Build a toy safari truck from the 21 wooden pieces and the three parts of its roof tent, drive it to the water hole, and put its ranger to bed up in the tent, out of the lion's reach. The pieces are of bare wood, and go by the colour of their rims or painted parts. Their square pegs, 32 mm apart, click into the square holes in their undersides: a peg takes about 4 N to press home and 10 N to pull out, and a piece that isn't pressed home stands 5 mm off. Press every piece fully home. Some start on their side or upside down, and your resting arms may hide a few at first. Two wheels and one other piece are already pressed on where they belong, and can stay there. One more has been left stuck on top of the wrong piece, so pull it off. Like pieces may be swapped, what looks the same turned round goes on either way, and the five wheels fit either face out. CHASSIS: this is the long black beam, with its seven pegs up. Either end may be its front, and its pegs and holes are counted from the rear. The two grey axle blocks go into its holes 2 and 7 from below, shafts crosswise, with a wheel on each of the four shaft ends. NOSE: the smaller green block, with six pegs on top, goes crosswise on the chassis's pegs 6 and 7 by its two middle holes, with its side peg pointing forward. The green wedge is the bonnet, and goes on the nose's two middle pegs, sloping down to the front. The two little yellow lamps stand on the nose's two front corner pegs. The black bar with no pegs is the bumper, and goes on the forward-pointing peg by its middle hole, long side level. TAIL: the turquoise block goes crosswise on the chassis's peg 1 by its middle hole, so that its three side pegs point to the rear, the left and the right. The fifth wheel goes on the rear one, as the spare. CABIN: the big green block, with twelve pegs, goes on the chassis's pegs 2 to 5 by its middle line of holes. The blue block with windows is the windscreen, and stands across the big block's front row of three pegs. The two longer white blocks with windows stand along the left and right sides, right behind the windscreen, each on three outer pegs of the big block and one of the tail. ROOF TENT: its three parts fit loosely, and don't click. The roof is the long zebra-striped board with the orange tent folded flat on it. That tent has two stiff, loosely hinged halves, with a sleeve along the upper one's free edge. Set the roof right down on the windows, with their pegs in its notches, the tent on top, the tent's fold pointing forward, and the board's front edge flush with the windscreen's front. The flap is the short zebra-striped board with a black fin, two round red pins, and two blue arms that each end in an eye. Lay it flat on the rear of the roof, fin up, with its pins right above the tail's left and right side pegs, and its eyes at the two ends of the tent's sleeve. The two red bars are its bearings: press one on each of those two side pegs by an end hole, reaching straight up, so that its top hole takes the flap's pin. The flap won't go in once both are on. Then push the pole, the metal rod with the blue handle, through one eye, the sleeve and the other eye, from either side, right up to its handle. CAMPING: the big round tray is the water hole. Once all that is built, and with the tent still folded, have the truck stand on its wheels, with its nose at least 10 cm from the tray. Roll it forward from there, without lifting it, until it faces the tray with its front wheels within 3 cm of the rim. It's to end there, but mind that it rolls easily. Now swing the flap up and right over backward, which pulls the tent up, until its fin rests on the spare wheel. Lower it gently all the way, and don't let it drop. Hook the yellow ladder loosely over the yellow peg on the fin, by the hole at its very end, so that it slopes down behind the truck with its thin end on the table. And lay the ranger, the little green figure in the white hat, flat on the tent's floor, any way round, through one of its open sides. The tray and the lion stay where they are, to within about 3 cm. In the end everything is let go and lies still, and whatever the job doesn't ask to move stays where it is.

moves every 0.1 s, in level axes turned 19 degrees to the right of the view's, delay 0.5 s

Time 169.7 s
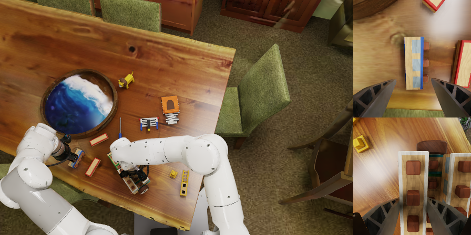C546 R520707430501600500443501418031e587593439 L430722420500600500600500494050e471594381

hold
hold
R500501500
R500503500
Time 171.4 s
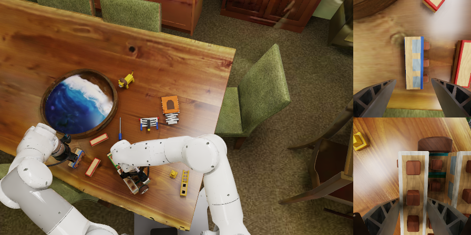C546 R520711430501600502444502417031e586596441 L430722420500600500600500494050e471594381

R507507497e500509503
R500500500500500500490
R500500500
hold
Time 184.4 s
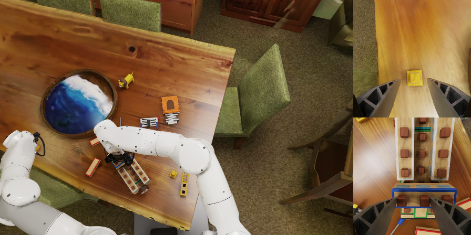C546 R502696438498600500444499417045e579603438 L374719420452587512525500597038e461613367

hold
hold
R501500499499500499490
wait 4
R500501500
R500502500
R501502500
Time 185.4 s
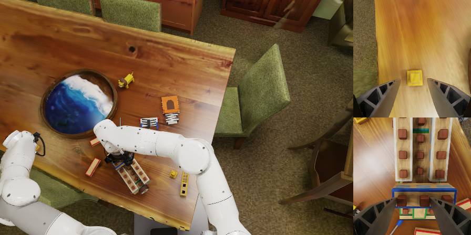C546 R502696437499600499444499417045e579604438 L374719420452587512525500597038e461613367

R500502500
R500502500
hold
R500502500
R499502500e501506503
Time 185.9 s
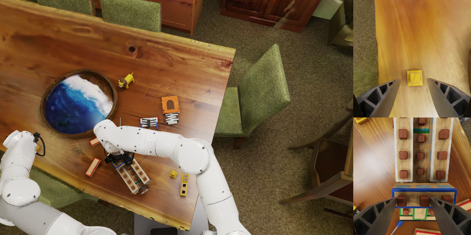C546 R502697437499600499444499417045e579604438 L374719420452587512525500597038e461613367

R500502500e501506503
R499502499
R499502500
R499502499
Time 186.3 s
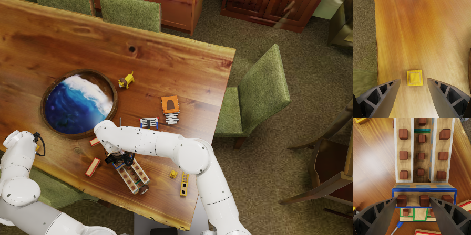C546 R502697437499600499444499417045e579605439 L374719420452587512525500597038e461613367

R499502499
R499502499
R500502500
R500503500
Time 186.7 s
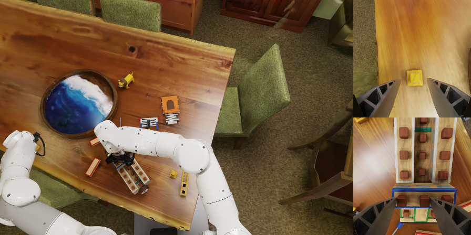C546 R502698438499600500444499417045e579606439 L374719420452587512525500597038e461613367

R500503500
R500502500
R500502499
R500503499
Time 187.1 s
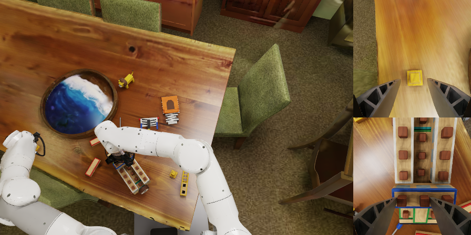C546 R502699437499600499444499417045e579607439 L374719420452587512525500597038e461613367

R500503500
R500503500
R500503500
R500502500
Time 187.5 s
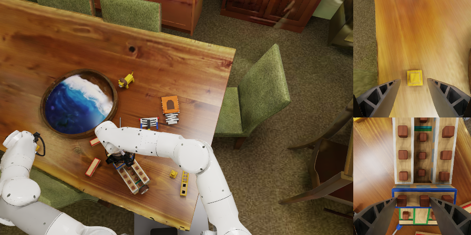C546 R502700437499600499444499417045e579607439 L374719420452587512525500597038e461613367

hold
hold
hold
hold
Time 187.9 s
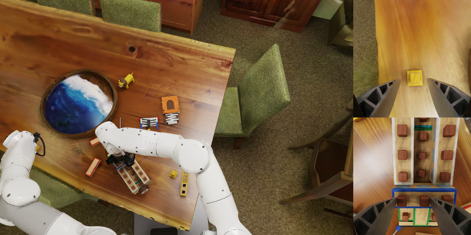C546 R502701437499600499444499417045e579608439 L374719420452587512525500597038e461613367

R500500499501501502490
R500500499502501503490
R500500499
R499502499
R499504500
R500505500
R500504500
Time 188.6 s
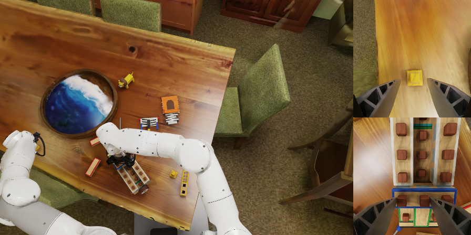C546 R502702437497600501443499418045e580608440 L374719420452587512525500597038e461613367

R500502500e502506503
Re502505503
hold
hold
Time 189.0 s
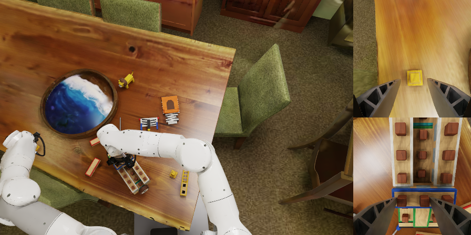C546 R502703437497600501443499418045e580608441 L374719420452587512525500597038e461613367

hold
R501503500
R502507499500500499490
R503509499
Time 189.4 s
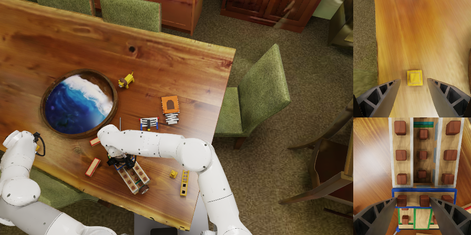C546 R502704437497600501443499418045e581610441 L374719420452587512525500597038e461613367

R504512499
R504511498
R504507498
R504507498
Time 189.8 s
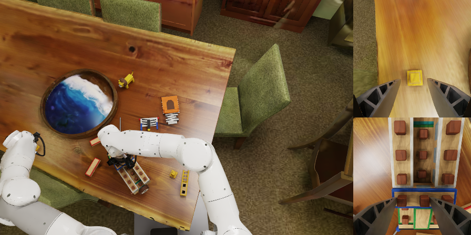C546 R502704437497600501443499418045e581610441 L374719420452587512525500597038e461613367

R504507498
R504507498
R504507498
R504507498
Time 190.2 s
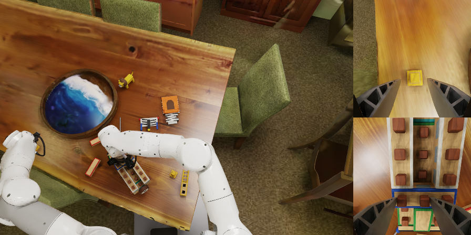C546 R502705438496600501443499418045e581611441 L374719420452587512525500597038e461614367

R504507498
R502503499
R500500500500500500490
L498508502500498501500
L497515504500496501500
L497521505e501523511
L494523505e502528510
L495520502
L495513504
L497505503501500500470
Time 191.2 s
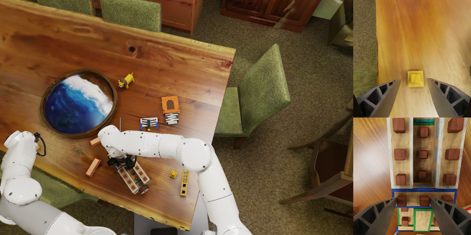C546 R502705438497600501443499418045e580611441 L374723420451587511522500598038e461617369

L499501501500500500470
L499499501500500500483
L499499501500500500491
L500500502500500500491
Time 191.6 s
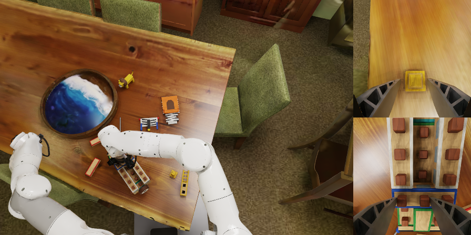C546 R502705438497600501443499418045e580611441 L372731421451587510522500598038e462624372

L501500503500500500491
hold
hold
hold
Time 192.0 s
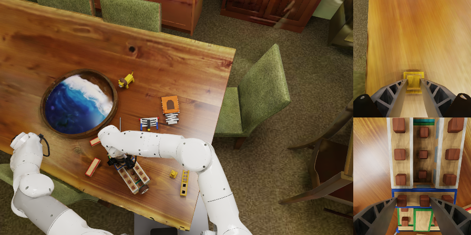C546 R502705438497600501443499418045e580611441 L371731421451587510522501598018e462626373

hold
hold
hold
R500501500500500500514 L500492500
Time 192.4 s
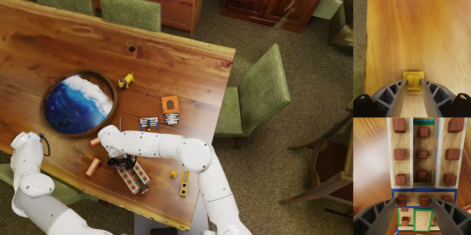C546 R502705438497600501443499418045e580611441 L371731422451587510522501598018e462625373

R500501500500500500510 L500483500
R501492500500500500506 L510471500497510497490
R501482500 L522465499494520494490
R505475514502505501500 L541466503494526493490e494470457
R511474527504510502500 L558472504493530492490e496477452
R519492547505513502527 L568477509495531492490
R524511558505513503527 L568478510497531493490
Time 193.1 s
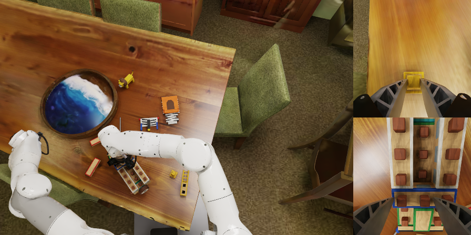C546 R502704437497600501443499418055e581609442 L373724422454588511528502596018e461620369

R528524564505514502515 L570483508498530493490
R528527561504513502500e522508513 L569483509499530494490
R527528560503512503500e520509511 L571485510501530495490
R528528563504511503500 L570486510502529496490
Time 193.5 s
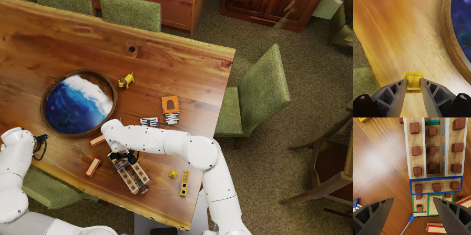C546 R506696448494600506434501425067e587606445 L393710424469593518565507576018e460611353

R527529562504511503500 L572492504502530496490e506486484
R527529561503511503500 L571494502502530497490
R526526560503511503500 L572495504504531497490
R526525558503510502500 L571495506505532498490e510465502
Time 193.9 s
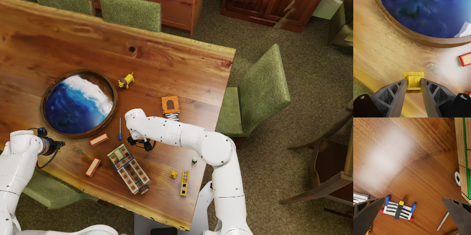C546 R517707475492599514421502439081e596609451 L421702428486595527591502540018e461611339

R518518542502507502500 L569500505507532499490e508472504
R513511529501505501500 L567504505509533500490
R505504513e496500499 L550512504508527500490
R502501504e497496499 L533517505507522500490
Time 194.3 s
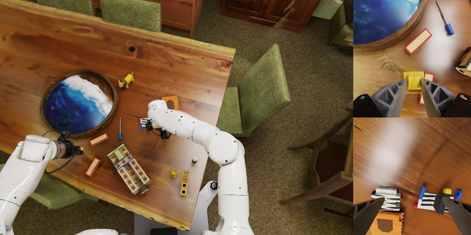C546 R527718500490597521412501452081e602617454 L451697432505594535600496496018e463604334

L518517504504512499490
L508514503
L502507503
L501502501
